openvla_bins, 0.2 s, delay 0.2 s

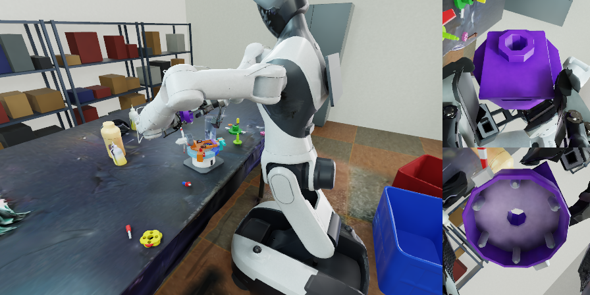R -151 -180 1151, -91 41 8, -18 -24 -95, 111. L -203 -161 1125, 34 -29 90, -17 -96 -24, 65. Camera 684, 0 -88 -47

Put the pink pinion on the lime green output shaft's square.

148 124 138 139 132 113 151 136 121 143 132 119 144 51
